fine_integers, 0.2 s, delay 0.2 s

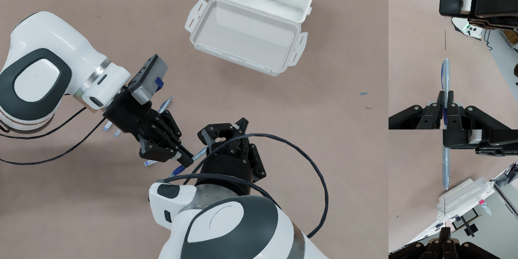R 288 -87 208, 87 -27 -42, 46 74 49, 1. L 262 5 122, -47 -73 -51, -84 19 50, 8. Camera 0 -3 799, 43 -1 -90, 0 -100 1
28816,-8740,20817,8450,18196,1736,75,26230,495,12195,15266,-14555,2296,820

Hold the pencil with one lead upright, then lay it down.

28567,-8083,20466,8581,18193,1796,29,26230,494,12195,15266,-14555,2296,549
